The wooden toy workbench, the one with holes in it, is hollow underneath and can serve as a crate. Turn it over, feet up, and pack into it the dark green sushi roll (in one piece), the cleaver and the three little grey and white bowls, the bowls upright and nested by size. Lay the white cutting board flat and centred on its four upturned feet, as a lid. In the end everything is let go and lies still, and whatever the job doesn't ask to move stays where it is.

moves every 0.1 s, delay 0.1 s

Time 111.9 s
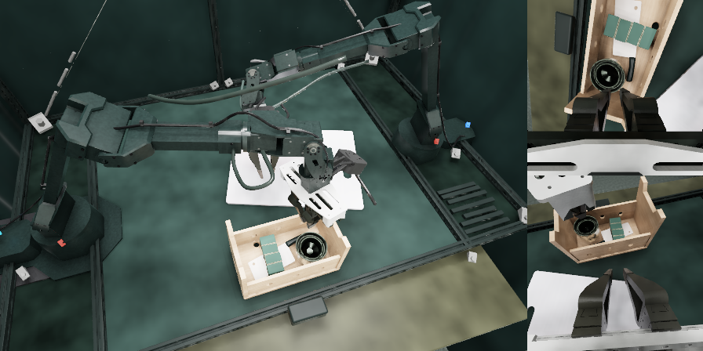C554 R507645360513567427401502485018 L526644327508599487448515584014

R534515517515502500500
R535515516515502499505
R537517516515503499505
R535516515514503499500
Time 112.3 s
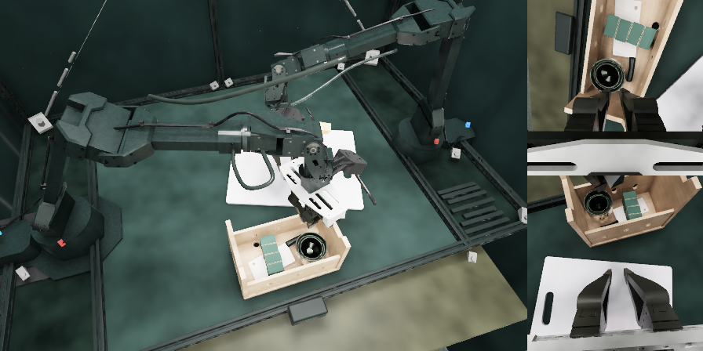C554 R519648366509579440401503489022 L526644327508599487448515584014

R536517516515502500500
R537518516516502500500
R535517515515502499500
R535518516515502499505
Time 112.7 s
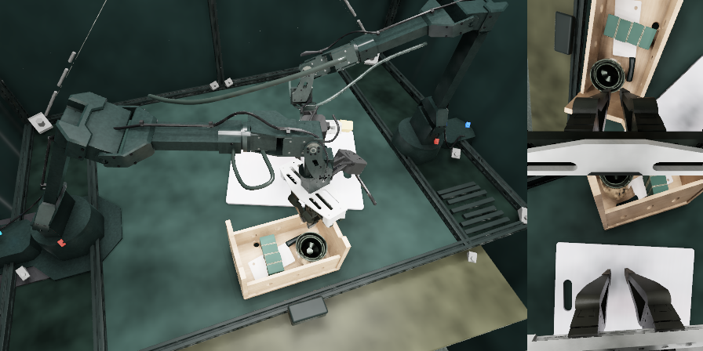C554 R531652372506589454400502492023 L526644327508599487448515584014

R537519518516502499505
R535518517515502499500
R535518517515502499500
R537519518516502499500
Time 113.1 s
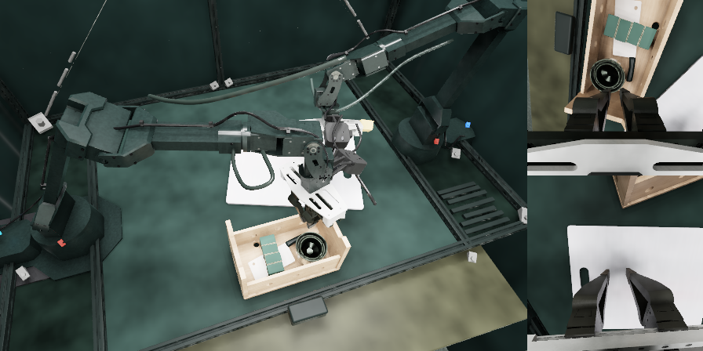C554 R542655378502595470400501497027 L526644327508599487448515584014

R535518517516502499500
R535518517516502498506 L490496502498497497500
R537519519517502498506 L480492505495494495500
R534518518516501498500 L477488508494492494500
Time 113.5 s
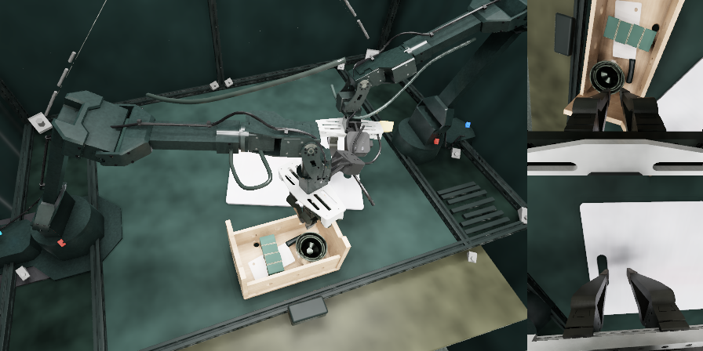C554 R554659384500599487400500501032 L523643327512598484446520582014

R529516515513500498500 L472485512493489492506
R526515515512500498500 L466486512491488492506
R520514512510501498500 L471487510492489492500
R512511508507500498500 L469488511492489493500
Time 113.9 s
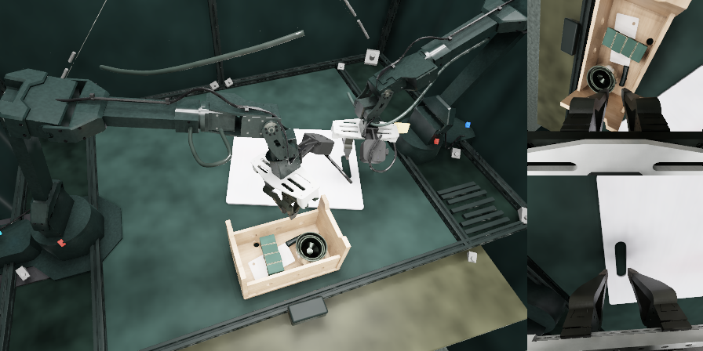C554 R562661388498600498400498502032 L513637331524594478438533572019

R506508504504500497500 L465490509491488492500
R503507503502500497500 L470491509492490493500
R503508503502500497500 L470492512492489493507
R503508503502500497500 L467494515490488493507
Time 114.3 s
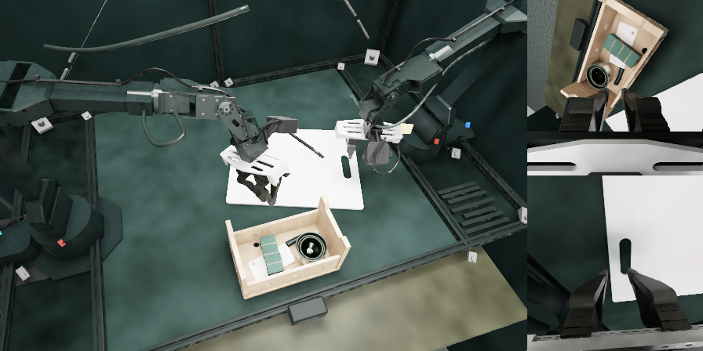C554 R562661388498600499400498502032 L504632333535590474434544561022

R503508502502499497500 L473497514492490494500
R502506502 L473499518492490493500
R501504501 L471500520491489493500
R500502501 L477502518492490494500
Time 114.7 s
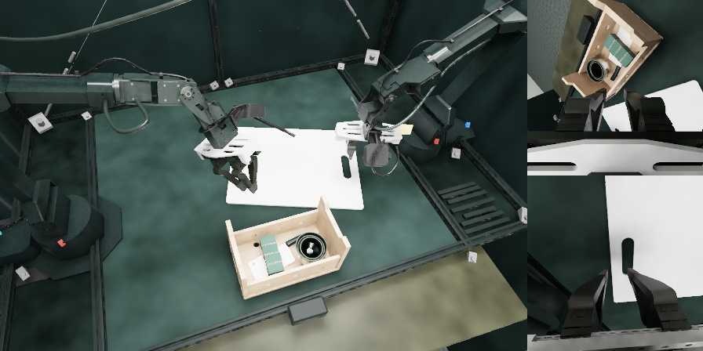C554 R563663388500600501400500502032 L493628340550582471432558546025

L479504522491489494505
L478507525490489494505
L480507524491490495500
L480507527491489494500
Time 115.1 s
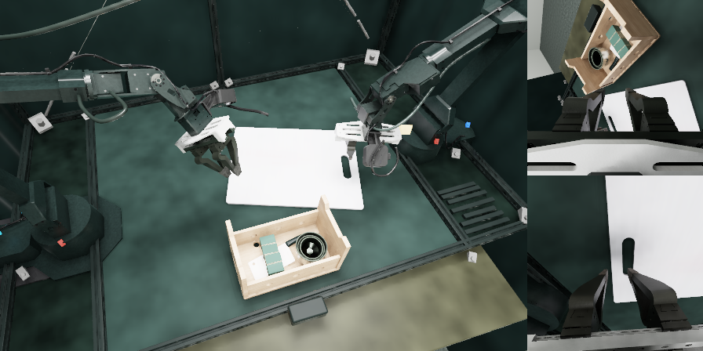C554 R563663389501600501400501502032 L486627349561573471434568532030

L479508528490489493500
L482508526491490495500
L481508528490489495506
L480508527489489494506
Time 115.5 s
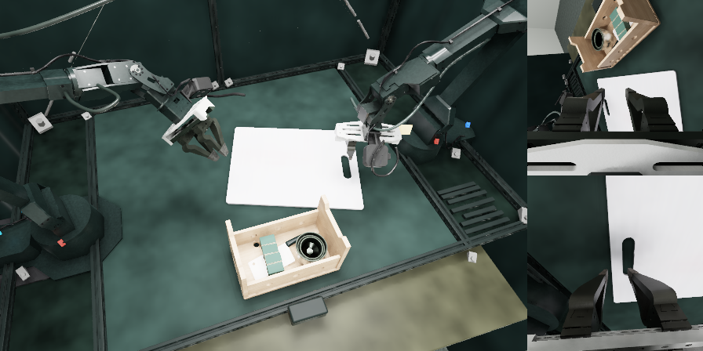C554 R563663389501600501400501502032 L480626358570566473437575520032

L482508525490490494500
L481508527489489494500
L480508528488489493500
L482508525489490494500
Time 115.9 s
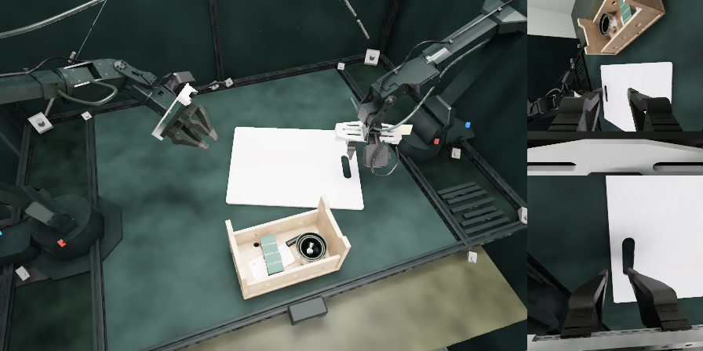C554 R563663389501600501400501502032 L472626370581555478444583502035

L482509526489490493505
L481509527488489492505
L482509525489490494500
L485510528488489493500
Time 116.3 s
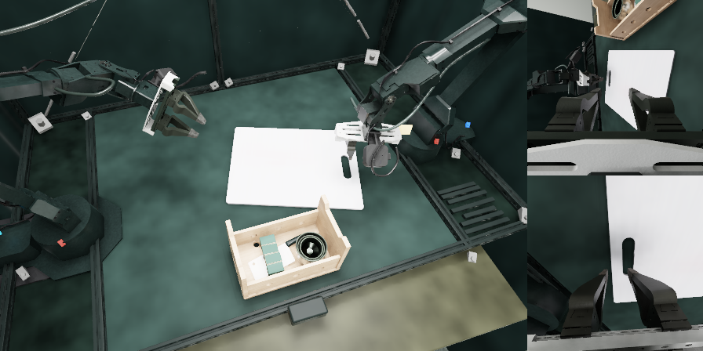C554 R563663389501600501400501502032 L466626379587546483452587489039

L488512531487488491500
L490512524489490493500
L494516526489489492500
L499519529488488490500
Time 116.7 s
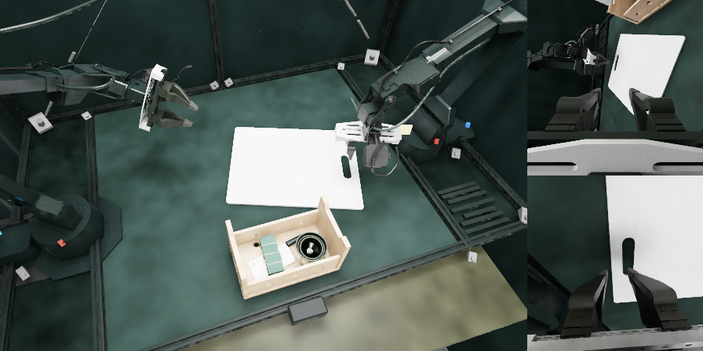C554 R563663389501600501400501502032 L462628388593536490463590476039

L500517522489491493500
L503519523489490493500
L508523526489489491500
L508522524490490492500
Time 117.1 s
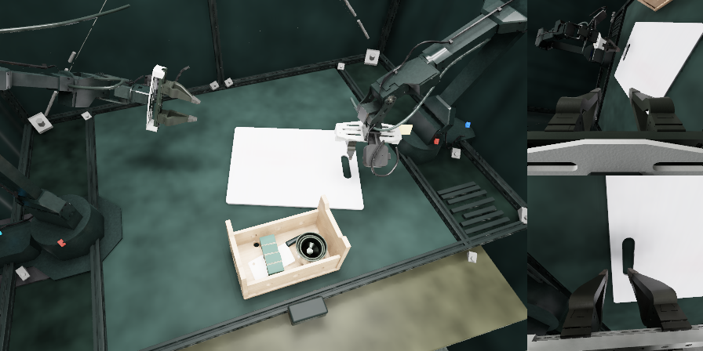C554 R563663389501600501400501502032 L463633399597524500478589461039

L508521522490491493500
L508519520491491494500
L509517519493492494500
L509514515494494495500
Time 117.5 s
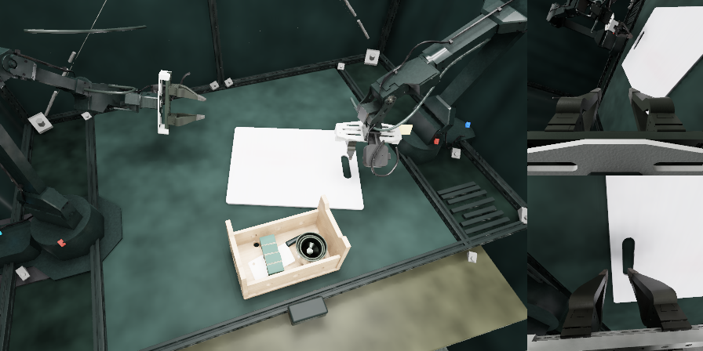C554 R563663389501600501400501502032 L465638407598517509489587452039

L507512510495496496500
L506510508496497497500
L505509506497497497500
L505509506497497497500
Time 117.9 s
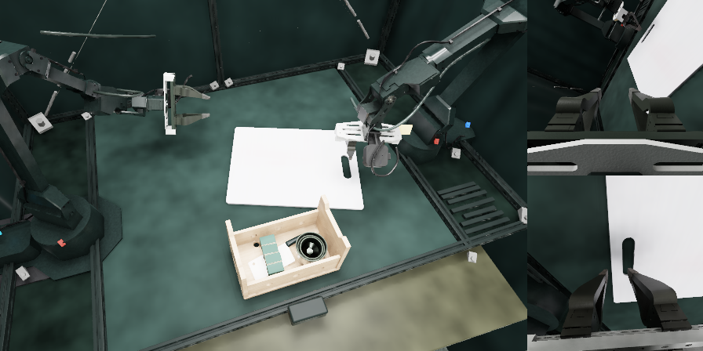C554 R563663389501600501400501502032 L466641411598514513495586449039

L505509505497498497500
L505508504497498498500
L505508504497498498500
L504507503498499498500
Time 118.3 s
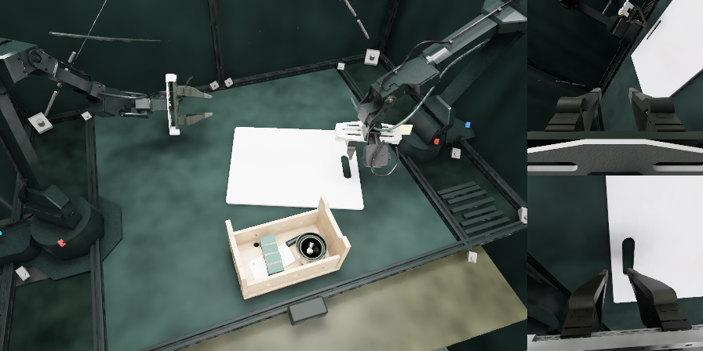C554 R563663389501600501400501502032 L467642413598512516498584447039

L503507500
L502505498
L502504498
L502504497
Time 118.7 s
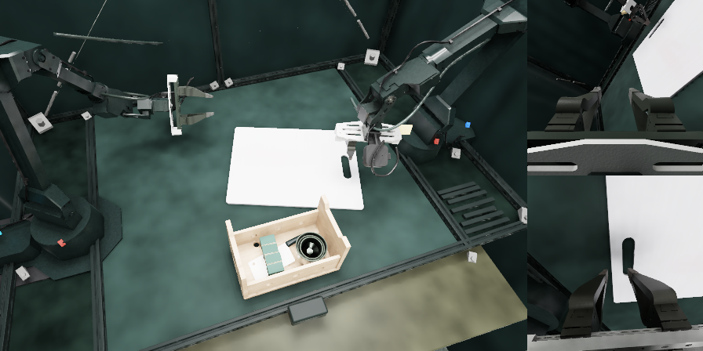C554 R563663389501600501400501502032 L467642414598511516499584446039

L502505497
L501504497
L500503498
L500502499
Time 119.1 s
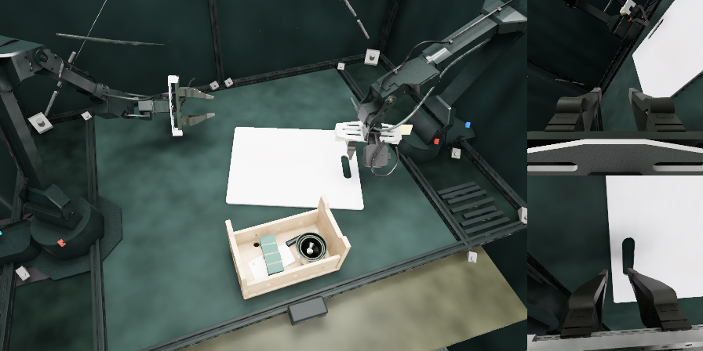C554 R563663389501600501400501502032 L468643413598511516499584446039

L500502499
hold
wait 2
R500509499
R500518499
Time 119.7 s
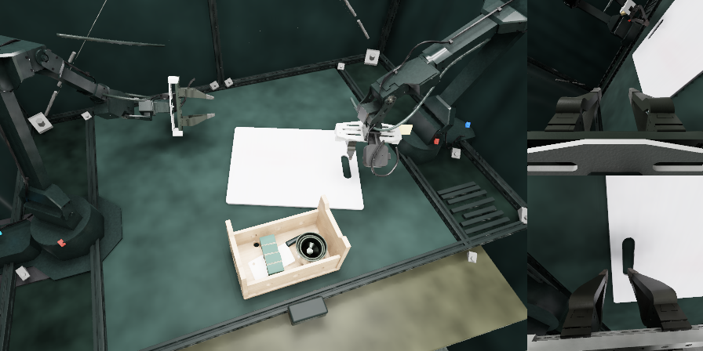C554 R562664388500600501400500502032 L468643413598511516499584446039

R501522500
R502522500
R502520500
R502519500
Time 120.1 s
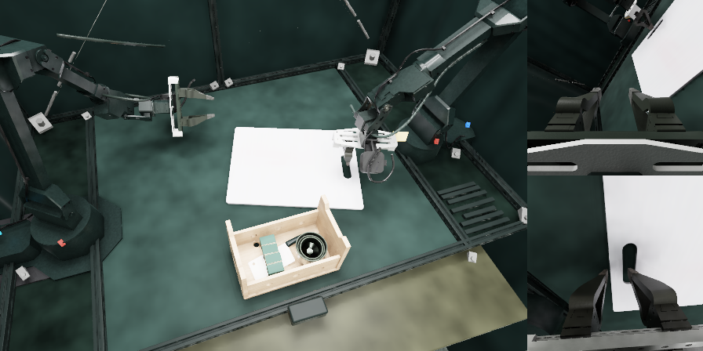C554 R562671388500600501400500502032 L468644413598511516499584446039

R502512500
R502507500
R503504500
R503503500
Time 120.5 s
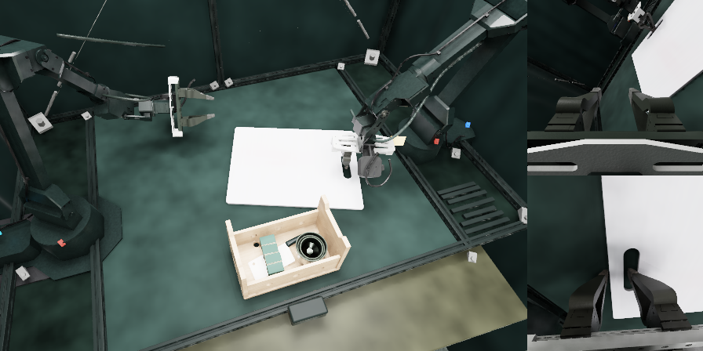C554 R562673388500600500400500502032 L468644413598511516499584446039

R503503500
R503503500
R502502500
R502502500
R502502500500500499467
R502502500500500499467
R502499500501500499477
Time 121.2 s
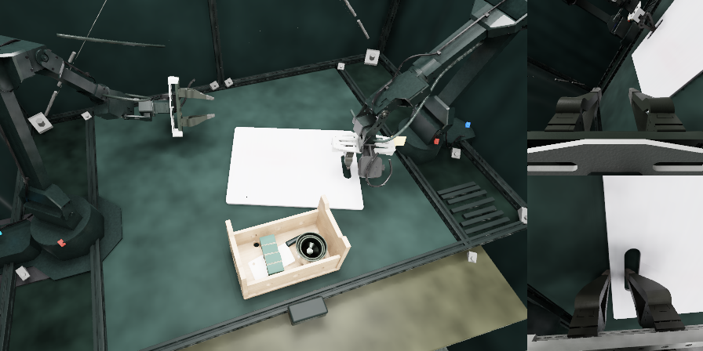C554 R562673388500600500400500502023 L468644413598511516499584446039

R502499500501500499477
R502499500500500499477
R500489498500504496490
R498479495499508493490
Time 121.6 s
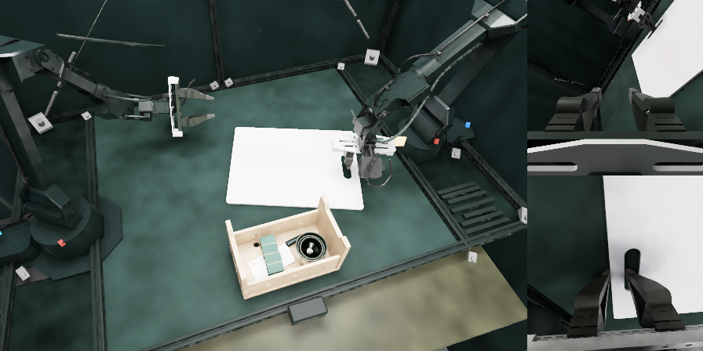C554 R563673388501600501400501502023 L468644413598511516499584446039

R493471492499513491490
R490469490498517491490
R486471491498520492490
R483474491498521494490
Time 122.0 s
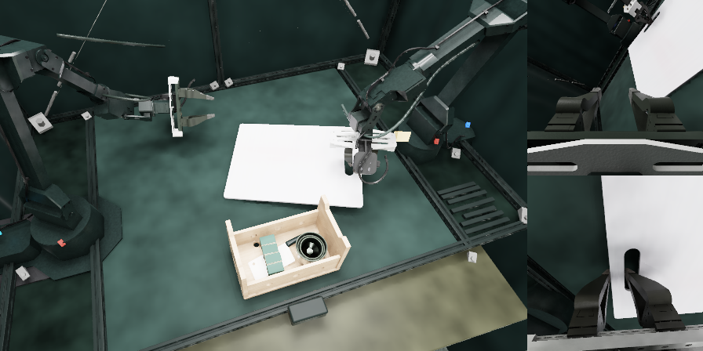C554 R561663384514599499403514519024 L468644413598511516499584446039

R481477491498521495490
R480477491497520496490
R479477492497519496490
R478477493497519496490
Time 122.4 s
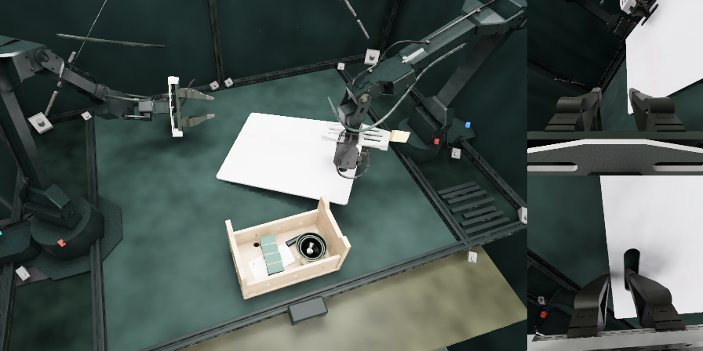C554 R556657380520598493411521540024 L468644413598511516499584446039

R477477494496519496490
R476478494496519496490
R475477495496520497490
R474477496495520497490
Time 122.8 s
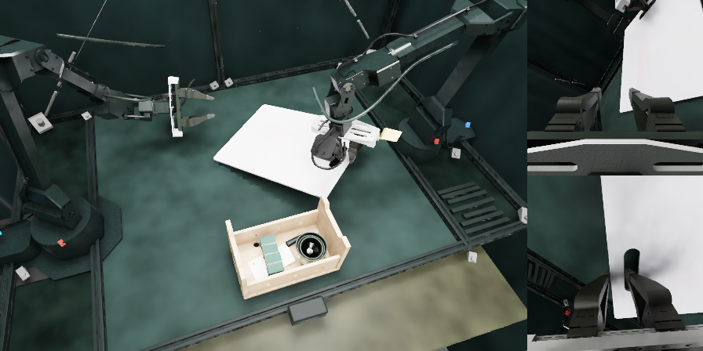C554 R549651377524596484424529558024 L468644413598511516499584446039

R473477498495519497490
R472476499495518498490
R471476500495519498490
R470475501494519498490
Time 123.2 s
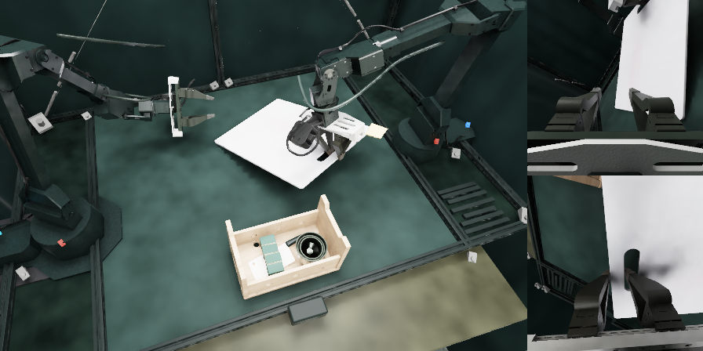C554 R541645376525593474440536571023 L468644413598511516499584446039

R470476503494519499490
R470476505494519499490
R470476507494519499490
R469475508494519500490
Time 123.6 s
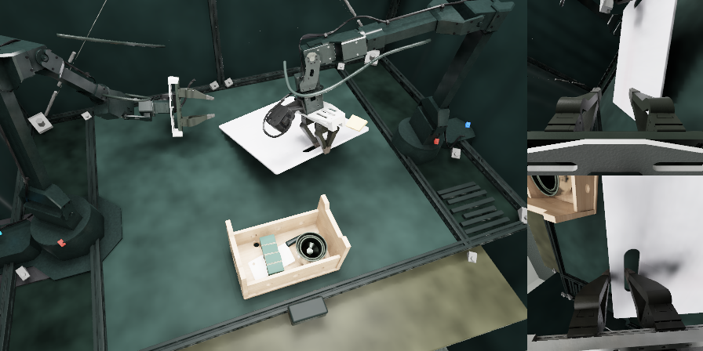C554 R532639377522591464458542580023 L468644413598511516499584446039

R469475509494518501490
R469475510493518501490
R470475513493518501490
R471476514493518501490
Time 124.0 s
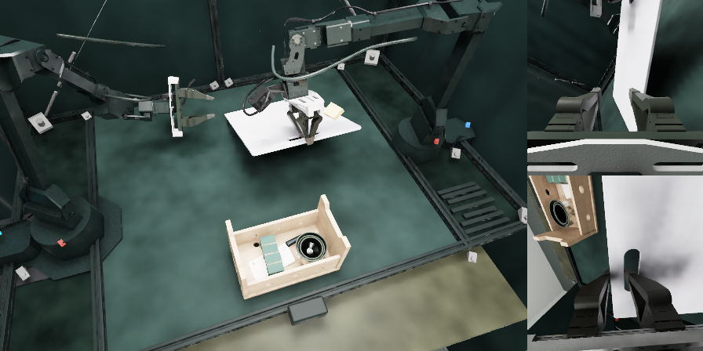C554 R524635378516588455474548584023 L468644413598511516499584446039

R479480511496513502490
R482482510496511502490
R484482509496510503490
R484482510496510503490
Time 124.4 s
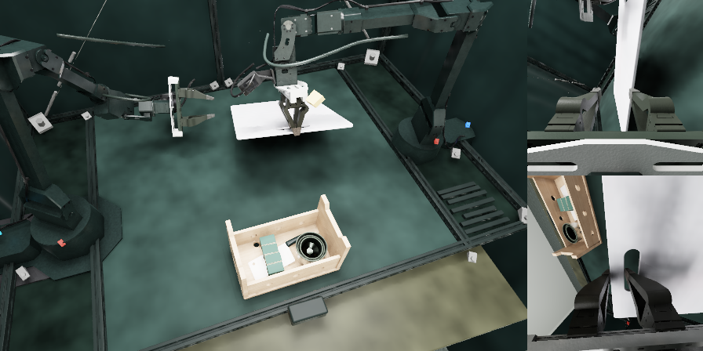C554 R518631381511585449487552584023 L468644413598511516499584446039

R485483510497509503490
R489485508498506503490
R490486506498505503490
R491486507498505503490
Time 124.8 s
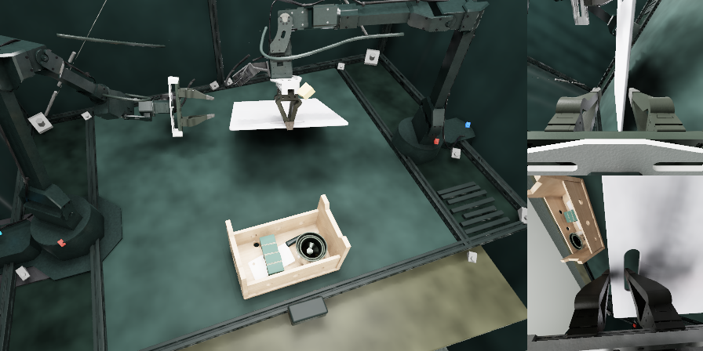C554 R515629382507584446494555584023 L468644413598511516499584446039

R490485507498506503490
R490485508498506503490
R490485508498506503490
R492487507499505503490
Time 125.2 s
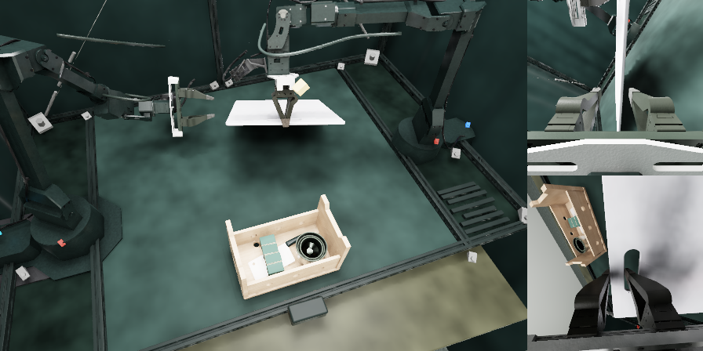C554 R513628383505583444498556583023 L468644413598511516499584446039

R494488505499503503490
R495489504500502503490
R496489504500501503490
R497489504500501503490
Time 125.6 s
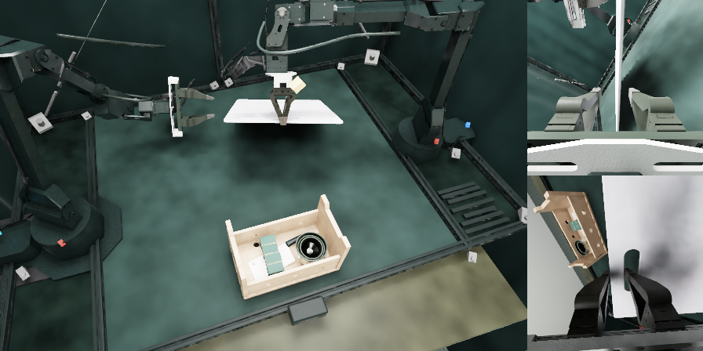C554 R512628384504583444500556583023 L468644413598511516499584446039

R497489504500501503490
R498490503500501503490
R499492502
R500494500
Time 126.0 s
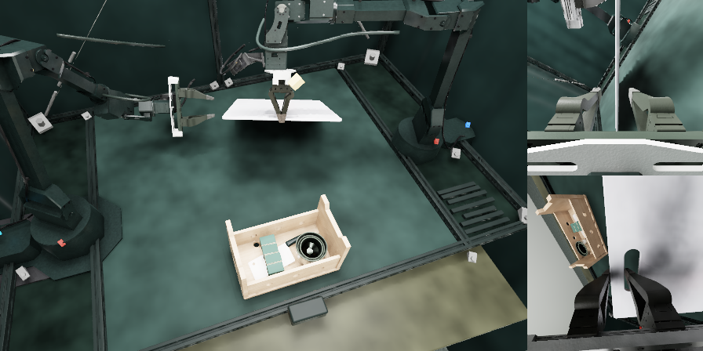C554 R511626385502583444500556583023 L468644413598511516499584446039

R500495500
R501496499
R500498499
hold
